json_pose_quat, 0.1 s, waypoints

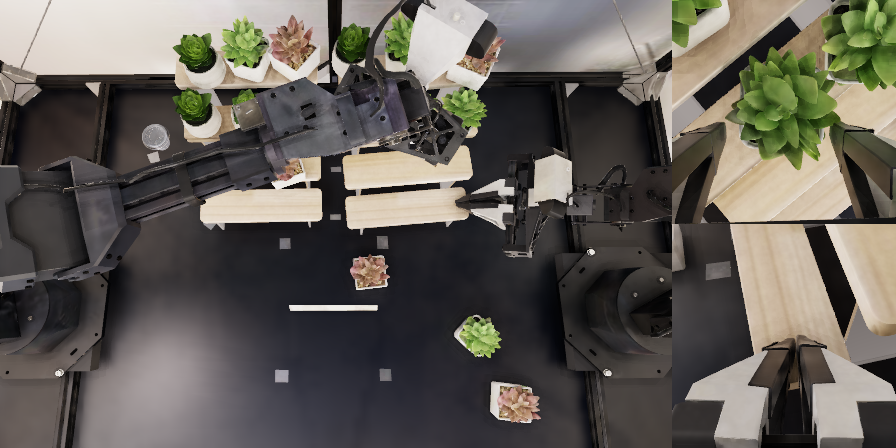R 168 -209 67, 11 86 -49, 99 -14 -1, 0. L 251 -100 204, 41 -26 -87, -55 -83 -1, 57. Camera -4 -4 713, 21 0 -98, 0 -100 0
{"right": {"position": [0.168, -0.209, 0.067], "rotation": [0.334, -0.652, -0.566, -0.378], "gripper": 0.000}, "left": {"position": [0.251, -0.100, 0.204], "rotation": [0.069, 0.927, -0.280, 0.241], "gripper": 0.057}}

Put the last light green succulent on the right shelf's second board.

{"right": {"position": [0.166, -0.211, 0.061], "rotation": [0.330, -0.655, -0.572, -0.368]}, "left": {"position": [0.150, -0.121, 0.200], "rotation": [0.079, 0.925, -0.283, 0.243], "gripper": 0.058}}
